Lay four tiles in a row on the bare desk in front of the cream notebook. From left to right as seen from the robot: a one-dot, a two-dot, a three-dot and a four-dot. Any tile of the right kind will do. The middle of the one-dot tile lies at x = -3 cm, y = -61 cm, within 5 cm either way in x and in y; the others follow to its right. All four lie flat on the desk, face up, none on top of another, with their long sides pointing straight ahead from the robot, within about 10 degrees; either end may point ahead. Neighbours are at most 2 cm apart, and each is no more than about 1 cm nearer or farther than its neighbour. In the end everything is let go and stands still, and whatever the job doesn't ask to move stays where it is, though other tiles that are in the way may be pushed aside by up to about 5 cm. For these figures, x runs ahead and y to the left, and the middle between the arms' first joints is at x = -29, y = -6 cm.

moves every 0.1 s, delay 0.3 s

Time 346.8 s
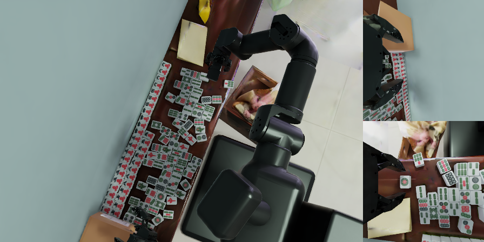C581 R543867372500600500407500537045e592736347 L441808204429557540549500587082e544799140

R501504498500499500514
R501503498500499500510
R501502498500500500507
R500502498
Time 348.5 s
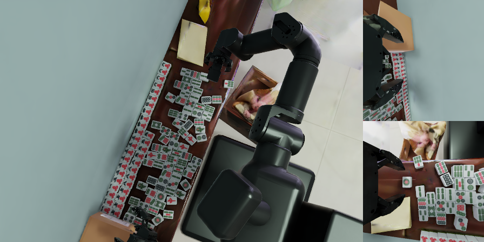C581 R542862369500600501406500535055e593732347 L441808204429557540549500587082e544799140

R490497462499494500500
R491498464500494500500
R491500462499495500500
R491501460499495500500
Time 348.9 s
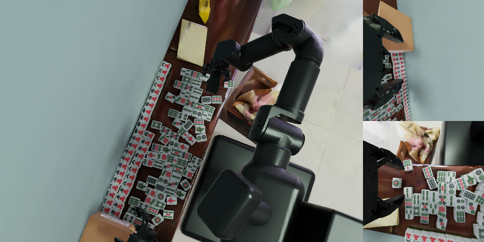C581 R539859355500600501404500529057e593729347 L441808204429557540549500587082e544799140

R490500462499495501500
R490500461499495500500
R491500462499495500500
R490500460499494500500
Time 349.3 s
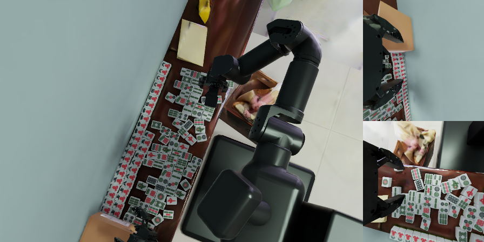C581 R535859342500600501402500522057e593732347 L441808204429557540549500587082e544799140

R491500462499494500500
R490500461498495500500
R491500463499496500500
R491500462499495501500
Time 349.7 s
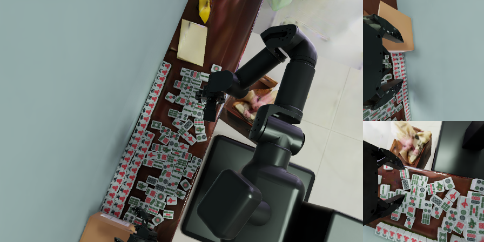C581 R531859327500600501401500514057e591739347 L441808204429557540549500587082e544799140

R493500461499495500500
R493502462499495499500
R492503464499496500500
R493502470499496500500
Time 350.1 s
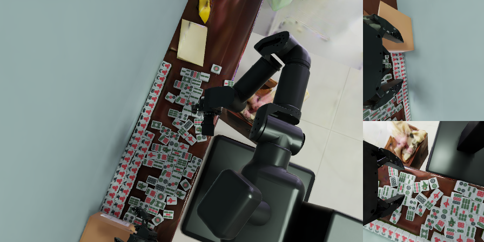C581 R527859313500600501400499507057e590750345 L441808204429557540549500587082e544799140

R495501476499497500500
R495505483
R497508487500498500500
R498508491
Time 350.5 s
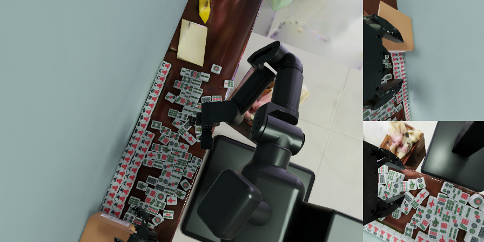C581 R525860300500600500400500501057e587762341 L441808204429557540549500587082e544799140

R498506493
R498505494
R498505495500499500500
R498505495
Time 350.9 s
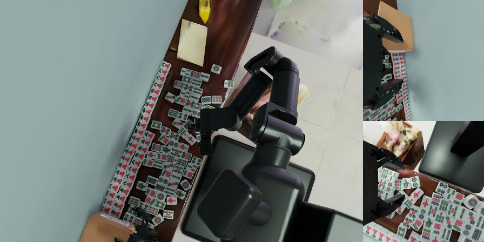C581 R524862295500600500400500499057e585767339 L441808204429557540549500587082e544799140

R498505495
R498503496
R499501498
hold
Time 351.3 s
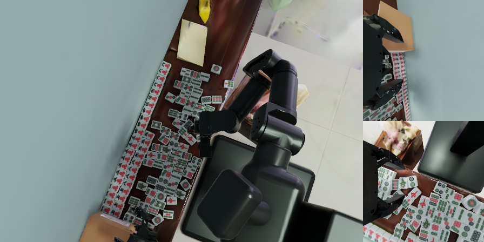C581 R523864294500600500400500499057e585769338 L441808204429557540549500587082e544799140

hold
hold
R499506498500506500500
R498511497500513500500
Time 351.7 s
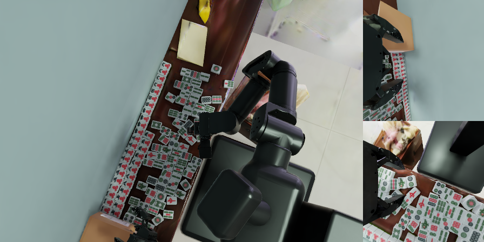C581 R523865292500600500400500498057e584770337 L441808204429557540549500587082e544799140

R500512497500509499500
R500510500500503500500
R500509501
R501508500
R501504497500495500500
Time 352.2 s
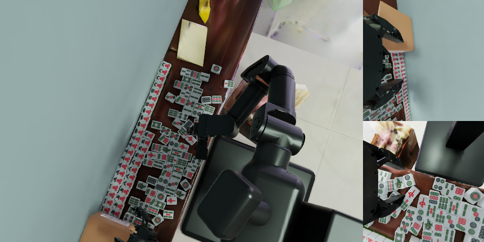C581 R522868292500600500400500510057e583775334 L441808204429557540549500587082e544799140

R501501495500490500500
R502499495500487499500
R501499497500486500500
R501499497500486500494
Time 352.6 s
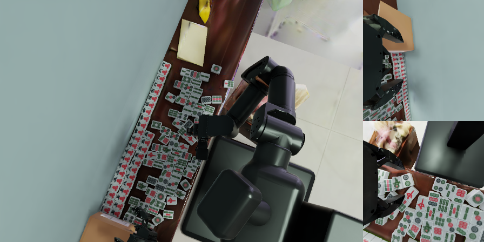C581 R522871291500600500400500505057e584775334 L441808204429557540549500587082e544799140

R501499497500485500494
R501499499500491500478
R500500501501498500480
R500500501501500500485
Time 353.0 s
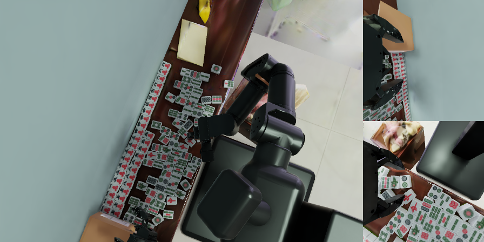C581 R523870289500600500401500488057e583773335 L441808204429557540549500587082e544799140

R500500500500500500491
R500500500500500500491
R500500500500500500491
R500494500
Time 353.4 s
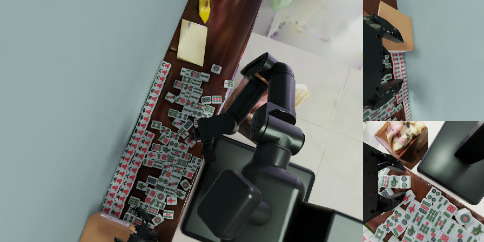C581 R523870288500600500402500480045e583772336 L441808204429557540549500587082e544799140

R500488500
R499480500
R498474501
R497483500
R497493500
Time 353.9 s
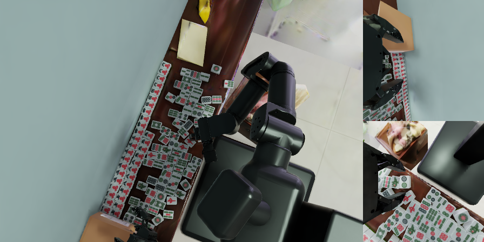C581 R524867288501600500402501480045e583771337 L441808204429557540549500587082e544799140

hold
hold
hold
hold
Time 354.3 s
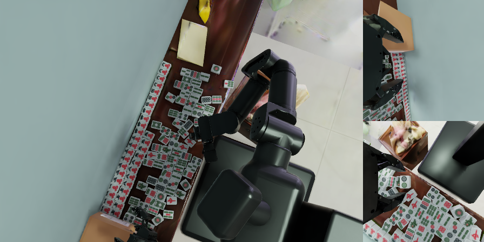C581 R523862288500600500402500480045e583769338 L441808204429557540549500587082e544799140

R501491507
R503483514500502500490
R505486525500504500490
R507492531500506501490
R509496536501506501490
R506498521500503500490
R506499522500503500490
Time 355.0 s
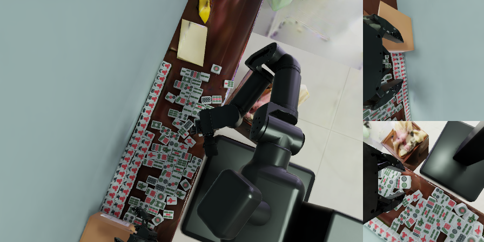C581 R524857294501600500401500483045e586763341 L441808204429557540549500587082e544799140

R508500529500505500490
R509500539501506500490
R505500525501504500490
R506500526501504500490
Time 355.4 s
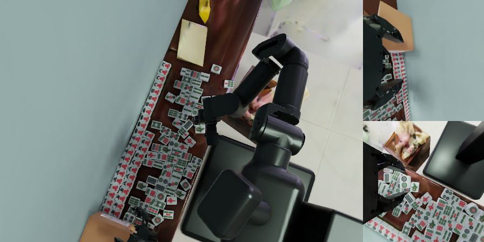C581 R528856306500600499400500491045e590751345 L441808204429557540549500587082e544799140

R509501529500505500490
R510501540501506500490
R506501525500504500490
R507500526501504499490
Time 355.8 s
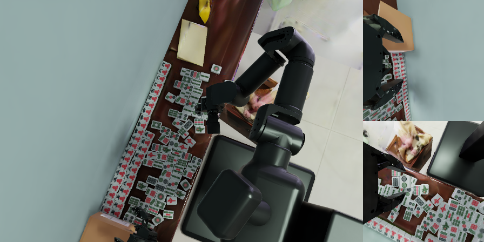C581 R531856318500600499400500498045e591741347 L441808204429557540549500587082e544799140

R509501529500505500490
R510501539501507500490
R507501527501504499490
R506500526501504500490
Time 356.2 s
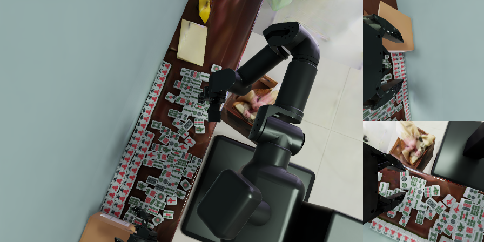C581 R533856329500600499400500505045e592733347 L441808204429557540549500587082e544799140

R508500530500505500490
R511501540501506500490
R507501527500504500490
R508501526500505499490
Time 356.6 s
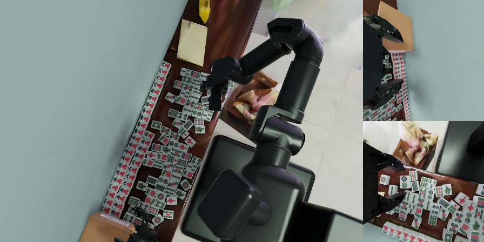C581 R536856339500600499401500511045e593728347 L441808204429557540549500587082e544799140

R509501530500506500490
R511500539501506500490
R508500527501504499490
R507502527501505500490
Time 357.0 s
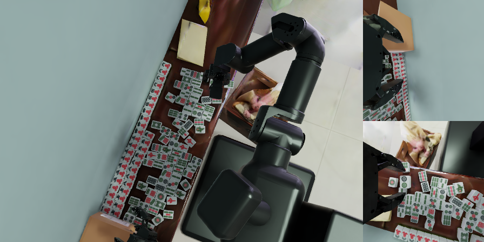C581 R539856350500600499402500518045e593725347 L441808204429557540549500587082e544799140

R509503530500506500490
R511504538500506500490
R507503525500504500490
R507509523500504499490
